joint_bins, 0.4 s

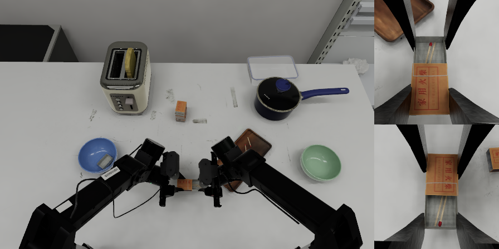R joints 38 97 69 -44 -28 -48, 244 -27 60, -1 55 -83, 100 0 -1, 33. L joints -32 89 57 -30 35 52, 245 39 62, -3 -69 -72, -100 2 2, 37. Camera -14 23 902, 50 0 -87, 0 -100 1

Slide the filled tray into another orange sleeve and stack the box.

132 132 132 130 130 132 90 128 128 129 128 128 129 102
